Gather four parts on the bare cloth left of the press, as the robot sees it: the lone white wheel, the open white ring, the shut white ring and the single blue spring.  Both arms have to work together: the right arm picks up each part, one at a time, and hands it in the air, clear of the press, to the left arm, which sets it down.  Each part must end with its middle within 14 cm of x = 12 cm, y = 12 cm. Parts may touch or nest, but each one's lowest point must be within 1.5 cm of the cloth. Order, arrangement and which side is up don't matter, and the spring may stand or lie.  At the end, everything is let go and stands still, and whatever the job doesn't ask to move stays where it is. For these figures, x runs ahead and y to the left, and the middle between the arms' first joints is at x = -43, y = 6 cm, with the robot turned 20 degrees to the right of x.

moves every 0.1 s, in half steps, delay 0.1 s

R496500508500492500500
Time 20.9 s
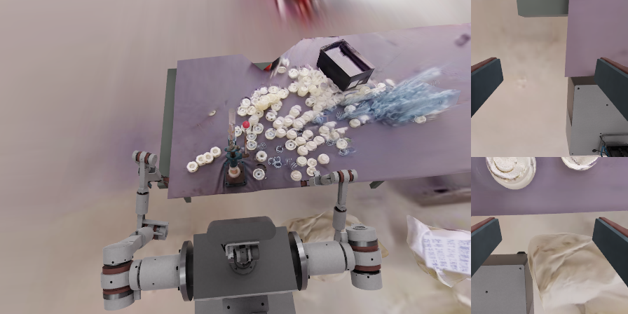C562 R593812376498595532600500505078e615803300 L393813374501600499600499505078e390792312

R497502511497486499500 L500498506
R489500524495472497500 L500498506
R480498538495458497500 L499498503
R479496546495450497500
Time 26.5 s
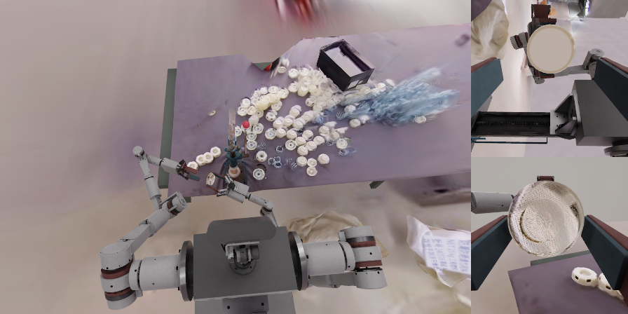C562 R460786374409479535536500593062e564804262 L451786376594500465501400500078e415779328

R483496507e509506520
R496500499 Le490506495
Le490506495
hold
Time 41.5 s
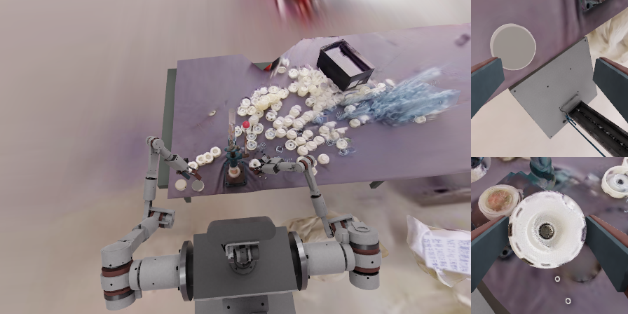C562 R518804400441568544565509575065e607801309 L443804380553582479577443471077e398784324

R446478389530480543490e529530319 L500460500482500449500
R433476395530480543490 L500462500480500450500
R418476413528480543490 L500462500481498452500
R406478429527482546490 L500462500482498451500
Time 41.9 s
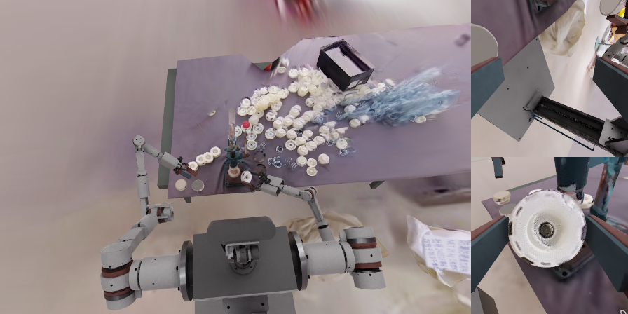C562 R504795378416530546549506587065e613808275 L443795380580552470549415482077e398782325

R392480450526484542490 L510466497482500451500
R382478470521488541490 L518470492481500452500
R376478493518492538490e360510490 L530478488483500459500
R374470513516494537490 L539486485487500466500
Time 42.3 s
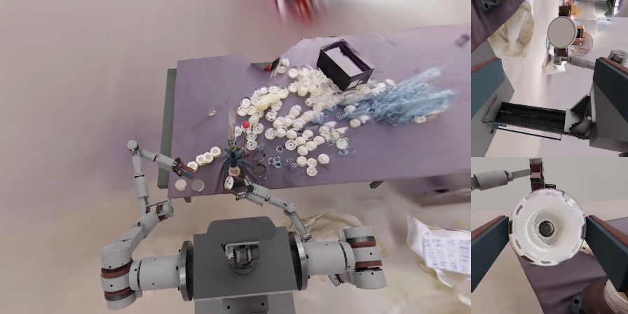C562 R482790370408493539539501592065e602809266 L445788379592516465515401495077e399782326

R390480524511496528490 L534494487491500478500
R406480528507498523490 L524498490496500487500
R437486520505498515490 L513500494
R464494513503498510490 L504500499
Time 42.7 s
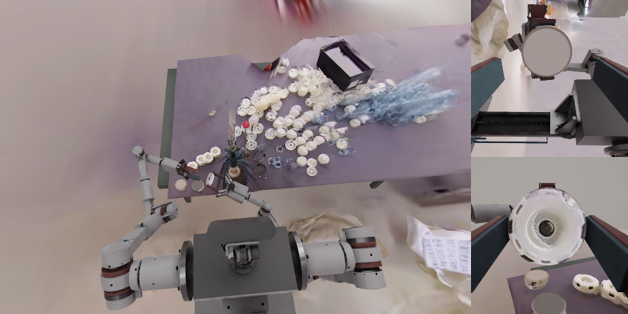C562 R460786374410472534536500593065e576808269 L451786377594500465500400500077e404784324

R483496507
R495498504
hold
hold
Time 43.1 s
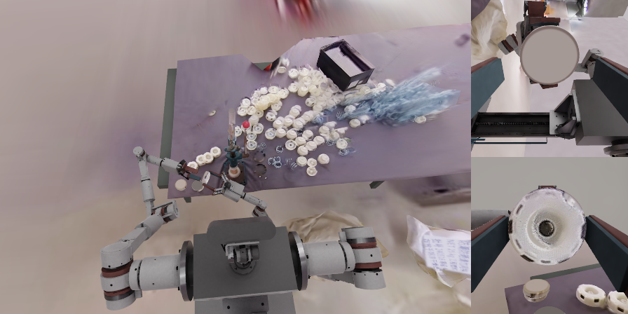C562 R456786375411469533535500594065e570807272 L452786377594500465500400500077e405784324

hold
L510500497
L522500495
L531500492
L534500489
L528500489
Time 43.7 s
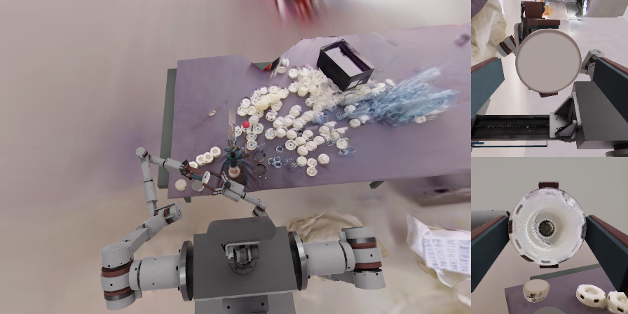C562 R456785375411469533535500594065e570807272 L457786376594499465499400500077e407786322

L520500491
L511502494498500501460e491508490
L504502499498500501460e483508493
L499502498501500502460
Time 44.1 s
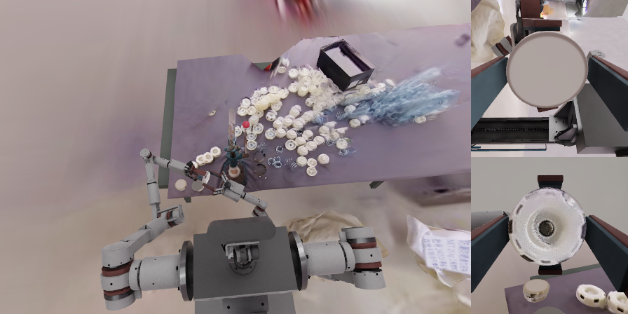C562 R456785375411469533535500594065e570807272 L461786374594499465499400500066e410787320

L500500500500500500460
L500500500500500500460
L500500500500500500460
hold
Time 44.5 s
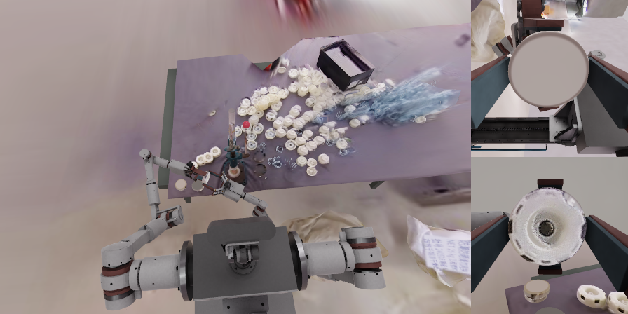C562 R456785375411469533535500594065e570807272 L461786374594499465499400500064e409788320

hold
R499500498499500498514
R501500497499500498514
R518500492500500500512 L489500504502500508490
R532500490500500500505 L477500507506500513490
